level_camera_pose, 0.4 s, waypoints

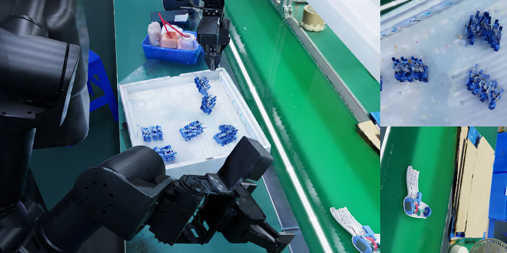R 141 574 410, 77 54 35, 42 -1 -91, 107. L 57 598 917, 1 100 -1, -99 1 17, 0. Camera 780, -1 67 74, 100 1 0
R535644353577554535542499409107 L514650479501600499401501517000

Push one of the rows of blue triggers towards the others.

L520662477500600500402500522000
